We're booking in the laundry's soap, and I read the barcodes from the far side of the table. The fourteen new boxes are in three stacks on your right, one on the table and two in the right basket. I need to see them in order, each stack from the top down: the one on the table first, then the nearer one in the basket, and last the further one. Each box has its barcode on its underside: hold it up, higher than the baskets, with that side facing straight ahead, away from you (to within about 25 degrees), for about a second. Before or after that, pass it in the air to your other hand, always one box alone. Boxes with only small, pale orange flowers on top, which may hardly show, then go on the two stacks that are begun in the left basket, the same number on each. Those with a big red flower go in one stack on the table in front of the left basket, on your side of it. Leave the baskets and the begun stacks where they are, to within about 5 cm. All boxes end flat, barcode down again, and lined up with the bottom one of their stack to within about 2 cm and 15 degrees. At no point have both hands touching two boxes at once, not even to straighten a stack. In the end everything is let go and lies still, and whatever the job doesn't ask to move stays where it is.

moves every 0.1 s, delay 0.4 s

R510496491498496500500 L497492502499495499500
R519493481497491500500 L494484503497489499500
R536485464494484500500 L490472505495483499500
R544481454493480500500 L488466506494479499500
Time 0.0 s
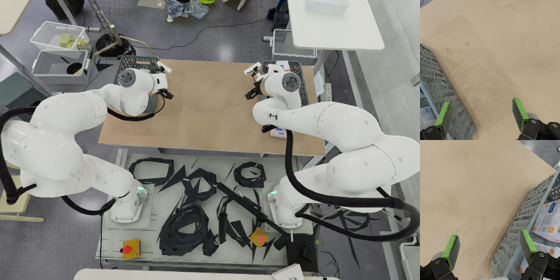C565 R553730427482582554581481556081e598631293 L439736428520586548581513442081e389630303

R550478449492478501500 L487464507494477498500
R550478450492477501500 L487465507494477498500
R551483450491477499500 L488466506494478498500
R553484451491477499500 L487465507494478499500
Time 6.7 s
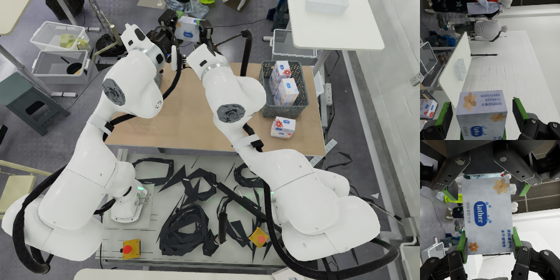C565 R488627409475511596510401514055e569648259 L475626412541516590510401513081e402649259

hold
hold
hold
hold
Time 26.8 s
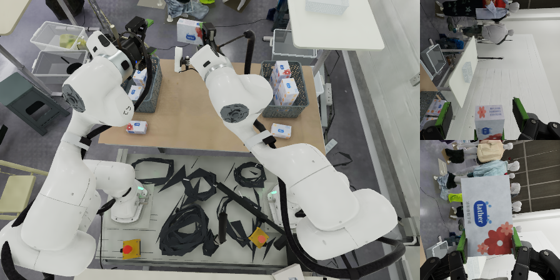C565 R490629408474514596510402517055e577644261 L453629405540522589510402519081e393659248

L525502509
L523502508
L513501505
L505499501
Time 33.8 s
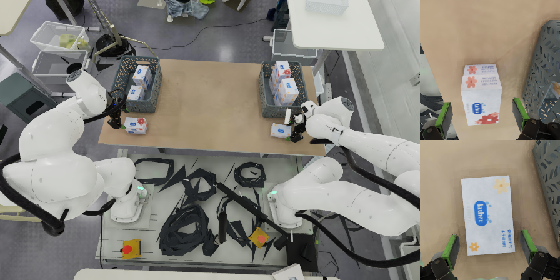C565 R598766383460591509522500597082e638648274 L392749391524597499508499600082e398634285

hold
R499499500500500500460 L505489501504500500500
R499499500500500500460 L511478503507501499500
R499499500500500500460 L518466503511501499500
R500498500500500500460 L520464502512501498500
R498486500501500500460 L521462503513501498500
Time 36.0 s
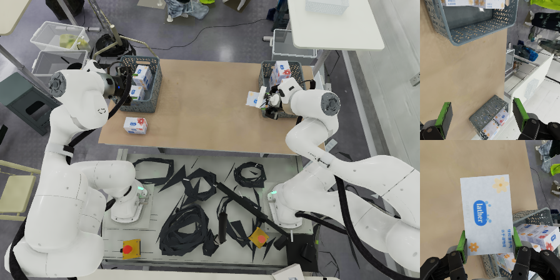C565 R555704393467575557520446582055e638661256 L423686398531574560512434575082e397665244

R456449512516502498490 L520462504513501498500
R454449512516501498490 L520462504512502498500
R454448512516501497490 L521463504512502499500
R454447512517501498490 L521461505512502499500
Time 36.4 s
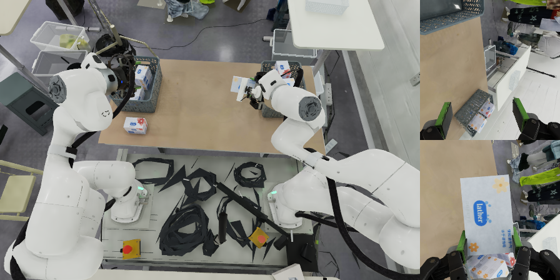C565 R536683397470561573517428568055e629651259 L431670400534561571512422561082e396667242

R454447512517501498490 L520462506512501499500
R454448512517501498490 L520462506512502498500
R454448512516501498490 L520462506512502498500
R455450510515500498490 L521463506512502498500
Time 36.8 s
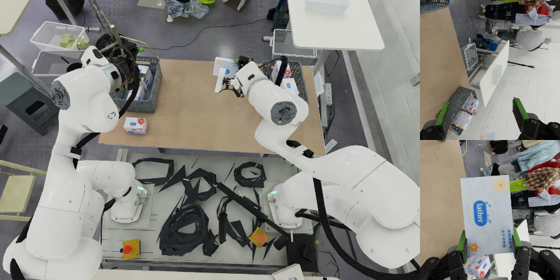C565 R520664401472546584515416551055e614645260 L438656401536548580512413548082e395667242

R459453510514500498490 L522463506512501499500
R470466508511500499490 L526470508510501499500
R479477506508500500490e474502505 L528476509508501499500
R490491502503500500490 L530486511505501499500
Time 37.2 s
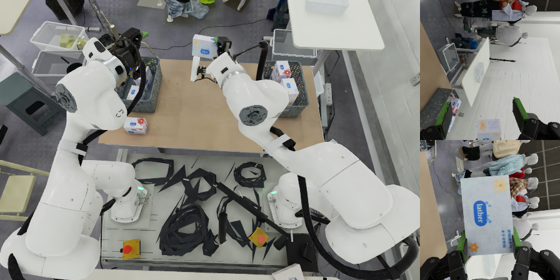C565 R499640406474523594511404527055e592641262 L447638404539531587510405529082e395663245

R496495500 L530491511504501499500
L530498512
L529501511
L525503510
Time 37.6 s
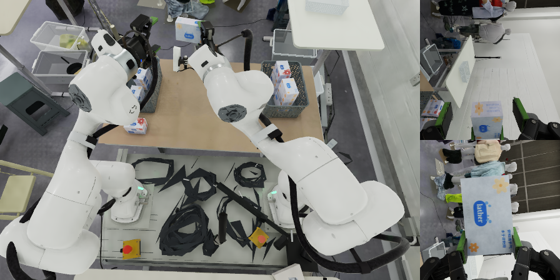C565 R489628409474511596510401514055e581641264 L458626406540518590510402516082e397657250

L521501508
L511500505
L504499502
hold
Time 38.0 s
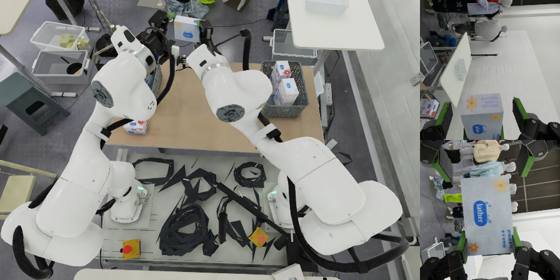C565 R488627409475511596510401514055e580641265 L469626410541516590510401513082e401652255

hold
hold
hold
L499499499500500500460
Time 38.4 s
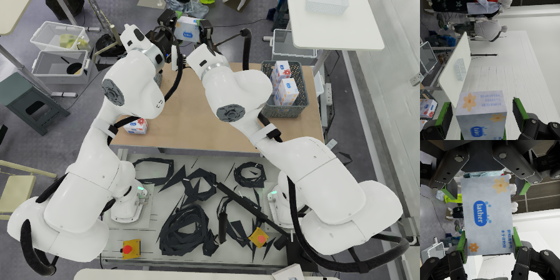C565 R488627409475511596510401514055e580641265 L475626412541516590509401513082e405651258

L498499499500500500460
L499500499500500500460
L500501499500500500460
L500500499500500500460
L500500500500500500460
L500500500500500500460
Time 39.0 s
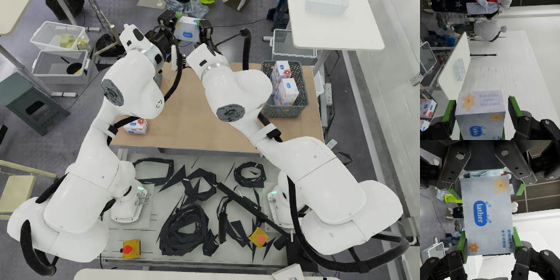C565 R488627409475511596510401514055e580641265 L475626411541516590509401513066e405651257

L500500500500500500460
R499501499500500500527
R500501499500500500527
R510501492500500500527 L487499502
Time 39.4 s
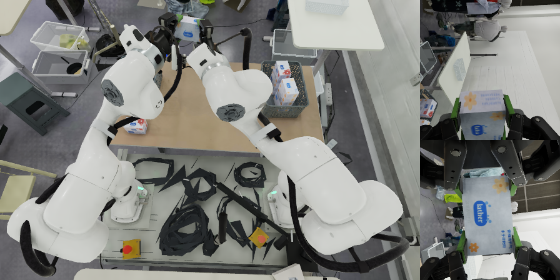C565 R488627409475511596510401514055e580641265 L475626411541516590509401513055e404651257

R522501487500500500520 L475498505
R544507481498503502511 L456510509497504504490
R555514479495505504500 L449522511494509508490
R561529490490510509500 L452541515489515513490
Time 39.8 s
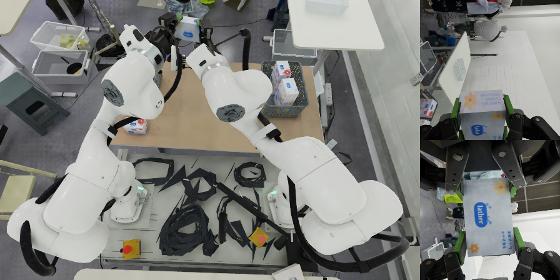C565 R488627408474511596510401514066e581642264 L474626411541516590509401513055e403651257

R558539501486512513500 L461551515487518517490
R554546512484515514500 L467558515485519519490
R552543513484515515500 L465556516486519519490
R553543511484515515500 L466556516485519518490
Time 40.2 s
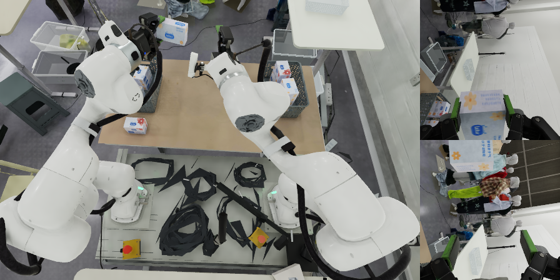C565 R505631401479515597516403518082e590646255 L457633416546525585519403518055e392648259

R553544510485514515500 L466555517485519518490
R553545511484514515500 L465555517486519519490
R552544511484515515500 L465554517486519519490
R552543511484515515500 L466556517485519518490
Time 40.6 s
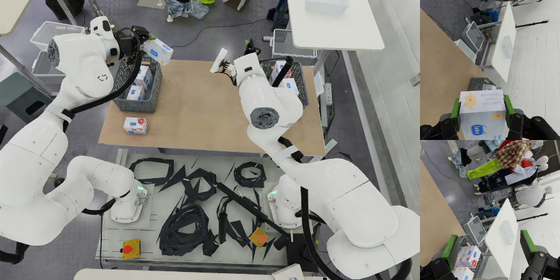C565 R527650405494534594542415533082e597648251 L442658422555555563550418528055e379642269

R551544512484514515500 L466556517485519518490
R551544512484514515500 L464555518485518519490
R551543513484515515500 L464554517486518519490
R551543512484515515500 L465554517485519519490
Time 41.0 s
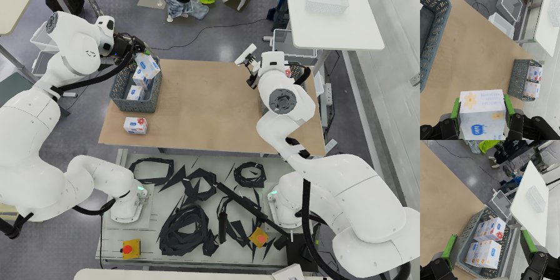C565 R549669410503554584567437538082e601648252 L427682428550580534577441524055e380635288

R552544513484514515500 L464556517485518519490
R550545512485514515500 L465557517486517518490
R549545512485514515500 L468557516488516516490
R543544511486512513500 L474553511491512512490
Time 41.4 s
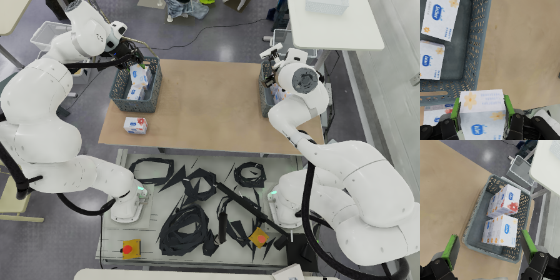C565 R567685414506571570585459534082e603645256 L414704434533594507593466512055e385630310

R538544511488510511500 L481549509493509510490
R522534507493506507500 L491535505497505505490
R510524504497502503500 L496524503
R502510499 L499514501
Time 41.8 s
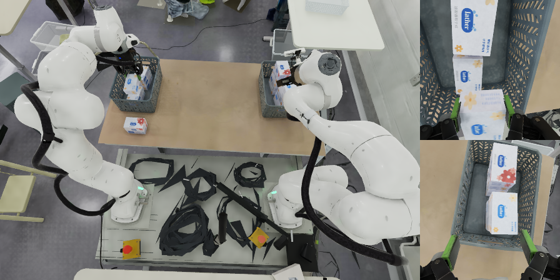C565 R590707418500587549598490518082e604638269 L399731441504598481599494490055e393635336

R502504499 L499513498
R502499500 L500508500
L500503501
hold
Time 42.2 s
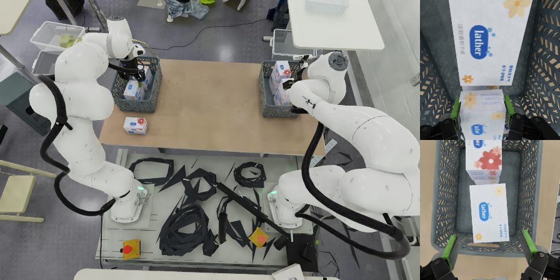C565 R598720421496591541599500512082e604634279 L395745443496597477599500484055e396638346

hold
hold
hold
hold
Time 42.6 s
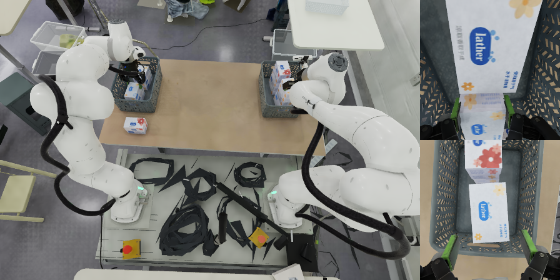C565 R598720421495591541599500512082e604634279 L395748442497597477599500484055e396639346

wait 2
R500508501 L500500500500500500526
R500515501 L500500500500500500526
R500522502 L500491500500500500526
R500523503 L500481500500500500521
R500519503 L500477499500500500513
R499516503 L499482499499500501505
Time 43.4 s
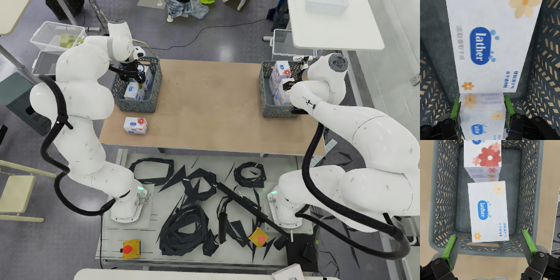C565 R599721420495591541599500512082e604634279 L395748442497597477599499484055e396639346

R499508502 L499494500
R499503501
hold
hold
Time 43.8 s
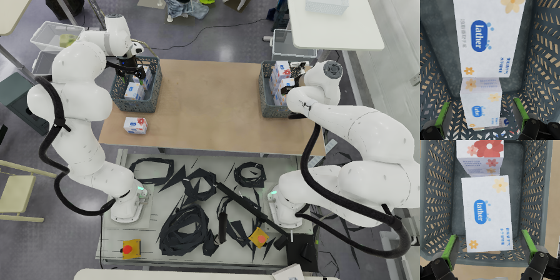C565 R599730421496591541599500512082e604633283 L395741442497597477599499483081e396638344

hold
hold
hold
R500500500501501500460 L506489496503497496500
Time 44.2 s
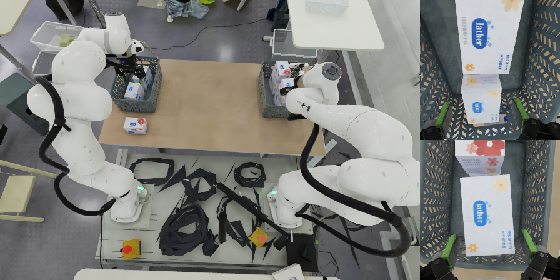C565 R599731421496591541599500512082e604632284 L395740442496597476599500484081e395638344

R500500500501501500460 L513478492506493493500
R500500500500500500460 L518463486509490489500
R501499500500500500460 L520460484509489488500
R499486500500500499460 L522461485509488487500
R497475499501499499460 L523462485509488487500
R484455497504496495460 L523461485510488488500
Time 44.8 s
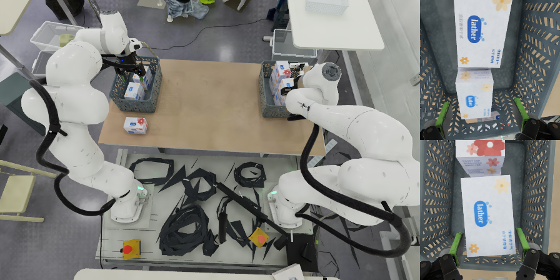C565 R598731421495591541599500511069e604632284 L397736442502598480599496488081e394636340

R473447496508493492460 L522460484510488488500
R458448494511491489490 L522461485509488487500
R454453493513489487490 L522462485509488487500
R450456493514488486490 L522462486509488488500
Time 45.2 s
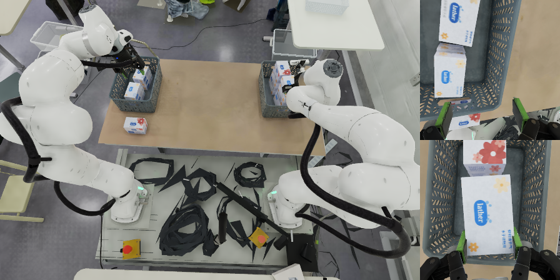C565 R597724421496590543599498513055e604634280 L407716436524597497597476506081e388631319

R448456493515487486490 L523461485510488488500
R449457494515487486490 L522460485510488487500
R447457495515487486490 L521461485510488487500
R448456495515488486490 L521461485509489488500
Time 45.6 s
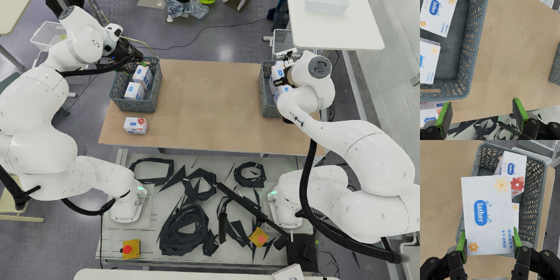C565 R580703419503582557594478527055e602638267 L416699430540590516589458518081e383631300

R447455494515488487490 L522461486509488488500
R448455494515487486490 L521461486509488488500
R448456495515487486490 L521461486510488488500
R449455496515487486490 L521461486509488488500
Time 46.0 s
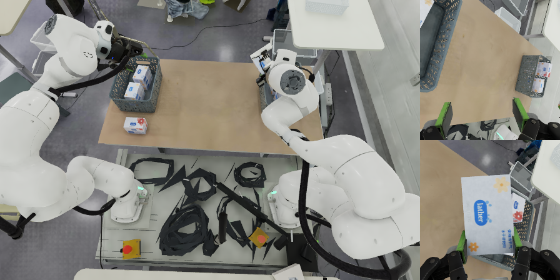C565 R557685417505567574580452537055e599642260 L425682424551578536576440525081e379636282

R448455496515487486490 L521461486509488487500
R446456496515487487490 L521461486509488488500
R445456496515487487490 L520461486510488488500
R446455496515487486490 L521461486509488488500
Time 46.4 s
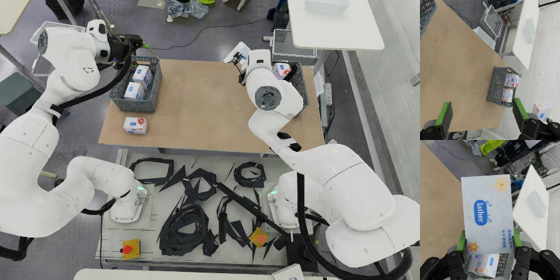C565 R538668414502551586562432539055e595644258 L433667420555565553561426528081e378642269

R446454496515487486490 L520461486509488487500
R449457496514487487490 L520461487509488488500
R452460497513488488490 L520461487509488488500
R465472499509491492490 L525467491508489490500
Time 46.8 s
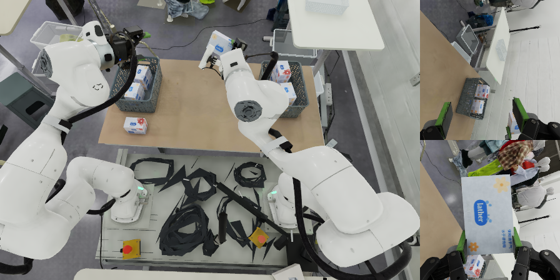C565 R515650411492531595539414532055e589644258 L442650414554547570542413526081e380649259

R475480500506494495490 L528472495507491491500
R490492500503497497490 L531484502504494494500
R496496500 L532490506503496496500
L531497509501498498500
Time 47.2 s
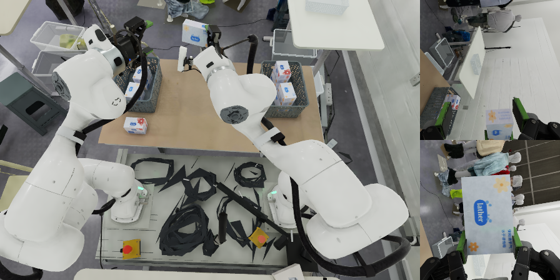C565 R493631409478514597514402517055e583642263 L452631408546525585519403518081e389655252

L530500510
L525502509
L523501508
L512500504
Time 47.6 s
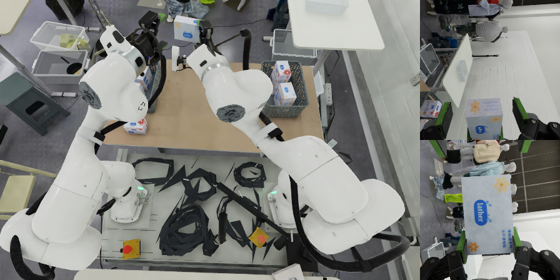C565 R488627409475511596509401514055e581641265 L465625408541517590510401513081e400654253

L503499502
L498498499
hold
hold
